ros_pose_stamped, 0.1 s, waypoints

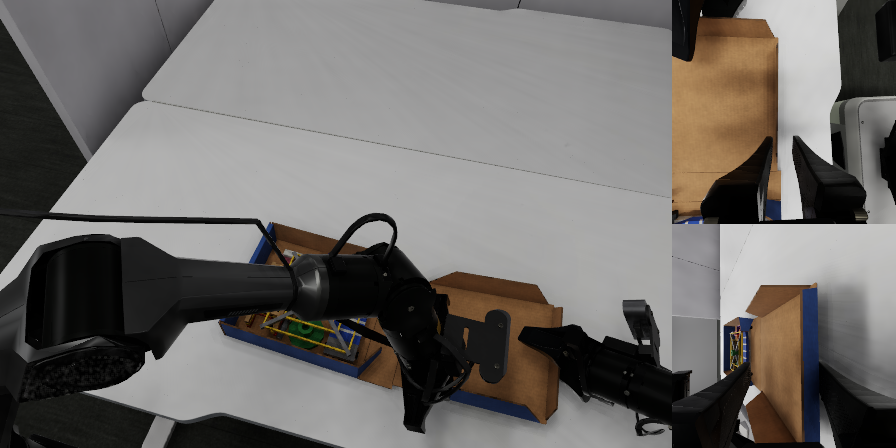R 313 -267 67, 41 73 -55, -4 -59 -81, 68. L 225 -142 87, -2 -37 -93, -100 6 0, 22. Camera 5 -61 689, 57 15 -81, 25 -97 0
right_pose: {position: {x: 0.3126, y: -0.2674, z: 0.0668}, orientation: {x: -0.873, y: 0.114, z: -0.176, w: 0.440}}
right_gripper: {position: 0.0677}
left_pose: {position: {x: 0.2247, y: -0.1423, z: 0.0870}, orientation: {x: 0.675, y: -0.713, z: 0.130, w: 0.140}}
left_gripper: {position: 0.0221}

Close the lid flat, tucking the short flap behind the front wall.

right_pose: {position: {x: 0.3117, y: -0.2668, z: 0.0665}, orientation: {x: -0.874, y: 0.110, z: -0.175, w: 0.441}}
right_gripper: {position: 0.0688}
left_pose: {position: {x: 0.2095, y: -0.1107, z: 0.1046}, orientation: {x: 0.717, y: -0.666, z: 0.153, w: 0.140}}
